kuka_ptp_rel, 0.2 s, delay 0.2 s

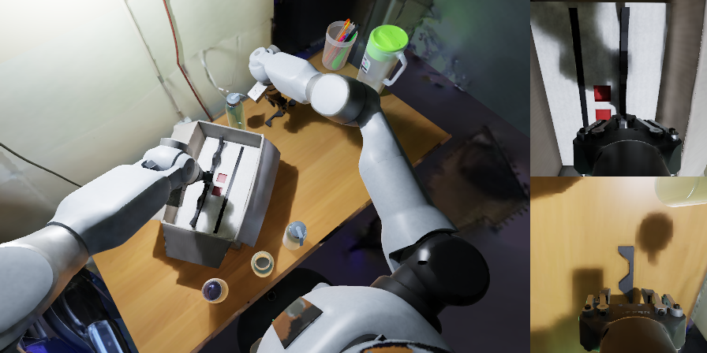R joints -159 -68 66 31 30 4 -62, 641 -464 45, 2 -25 -97, 99 12 -1, 52. L joints -47 -81 108 -88 50 -34 6, 526 -59 152, 19 -25 -95, 80 60 0, 10. Camera 147 11 963, 30 -25 -92, -63 -77 0

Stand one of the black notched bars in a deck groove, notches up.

R: GRIP(51.7)
L: PTP_REL {A1 -0.28, A2 0.65, A3 0.22, A4 -1.04, A5 0.16, A6 0.36, A7 0.19}
L: GRIP(0.0)
